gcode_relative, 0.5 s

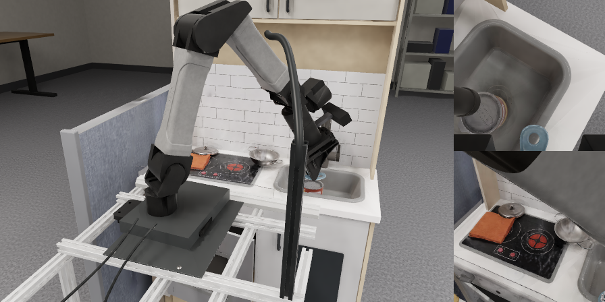R 302 -268 129, 32 -44 -84, -84 -55 -3, 19. Camera -578 -332 554, 87 29 -39, 32 -95 0

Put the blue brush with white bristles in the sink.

G91 G1 X60.0 Y-72.3 Z-19.5 A-3.0 B-3.0 C25.7 S0.0
